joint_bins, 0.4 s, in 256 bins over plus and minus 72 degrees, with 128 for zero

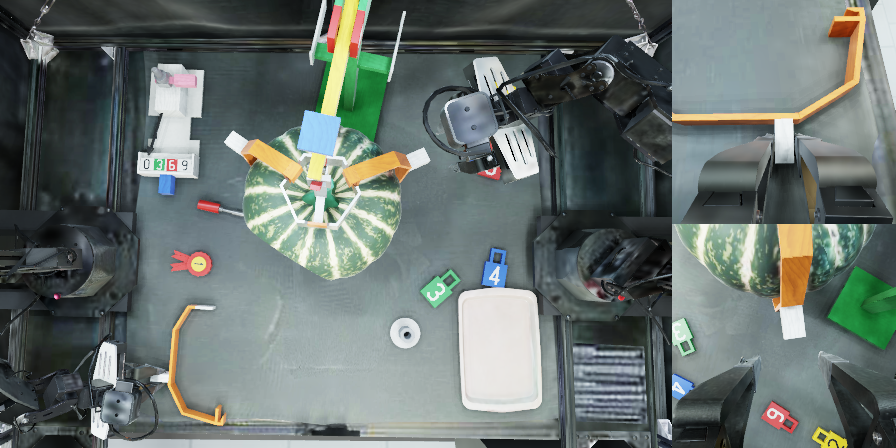R joints -43 -14 16 27 72 -67, 161 -158 253, -15 48 -86, 95 32 2, 46. L joints -84 0 60 -120 -42 49, -213 325 15, -5 -58 -81, -100 7 1, 13. Camera 0 -2 853, 9 0 -100, 1 -100 0

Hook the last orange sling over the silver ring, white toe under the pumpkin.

128 128 128 128 128 128 191 127 124 126 123 125 135 5
